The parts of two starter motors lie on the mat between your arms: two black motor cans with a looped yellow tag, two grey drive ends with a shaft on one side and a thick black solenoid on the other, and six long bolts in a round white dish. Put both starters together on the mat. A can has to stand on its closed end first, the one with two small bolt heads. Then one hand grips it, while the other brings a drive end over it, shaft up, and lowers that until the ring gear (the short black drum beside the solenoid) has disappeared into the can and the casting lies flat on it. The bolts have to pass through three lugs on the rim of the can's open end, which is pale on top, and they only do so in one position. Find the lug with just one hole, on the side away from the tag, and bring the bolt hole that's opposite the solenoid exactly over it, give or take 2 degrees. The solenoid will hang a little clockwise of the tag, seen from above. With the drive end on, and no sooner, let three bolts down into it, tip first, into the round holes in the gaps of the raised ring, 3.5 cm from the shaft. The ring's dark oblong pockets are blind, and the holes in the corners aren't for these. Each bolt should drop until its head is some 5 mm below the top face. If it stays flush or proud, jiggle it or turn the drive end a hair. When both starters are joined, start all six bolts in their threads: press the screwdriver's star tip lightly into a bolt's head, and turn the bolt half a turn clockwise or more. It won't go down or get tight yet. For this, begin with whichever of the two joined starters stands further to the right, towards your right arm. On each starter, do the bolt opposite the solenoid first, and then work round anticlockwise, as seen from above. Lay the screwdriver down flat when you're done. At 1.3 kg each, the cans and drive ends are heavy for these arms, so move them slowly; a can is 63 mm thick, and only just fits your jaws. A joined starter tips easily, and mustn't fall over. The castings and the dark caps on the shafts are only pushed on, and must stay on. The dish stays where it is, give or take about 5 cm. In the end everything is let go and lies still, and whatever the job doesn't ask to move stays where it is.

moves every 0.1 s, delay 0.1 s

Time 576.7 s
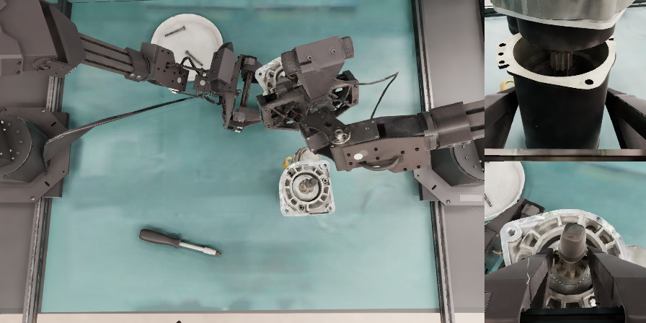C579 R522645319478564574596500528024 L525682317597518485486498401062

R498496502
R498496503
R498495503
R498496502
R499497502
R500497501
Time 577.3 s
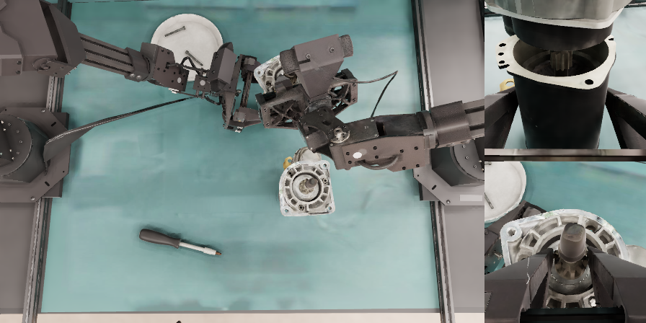C579 R521644320478564574596501528024 L525682317597518485485498401062

R500498500
R500498500
R500498500
R500498500
R500498500
R499501501
R498503502500501501490
R498505502
R499508501
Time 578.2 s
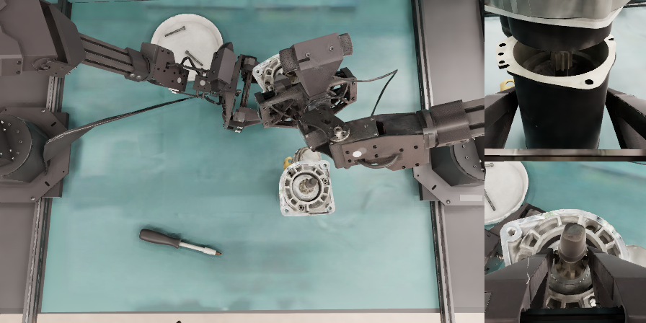C579 R521644320477563574596501529024 L525682317597518485485498401062

R499508500
R500508500
R501508500
R501508500
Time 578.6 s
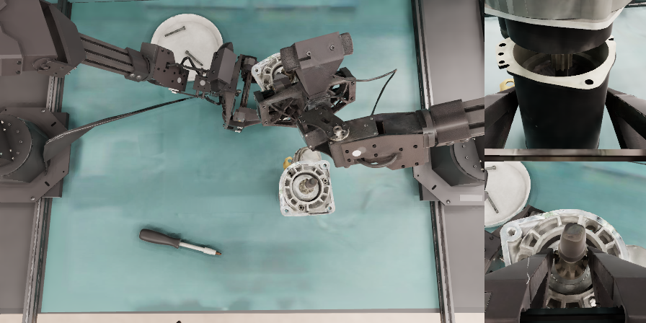C579 R520644320476563574596503528024 L525682317597518485485498401062

R501508500
R501508500
R501506500
R501504500
R502504500
